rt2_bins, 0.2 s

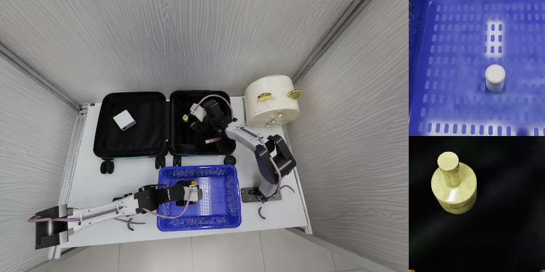R 394 -14 63, 40 54 -74, 82 -57 3, 58. L 40 15 77, 4 -73 -68, -100 -3 -3, 44. Camera 58 1 881, 29 -5 -96, -7 -100 4

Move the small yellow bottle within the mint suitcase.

0 128 128 129 128 127 128 99 129 123 123 130 128 128 140
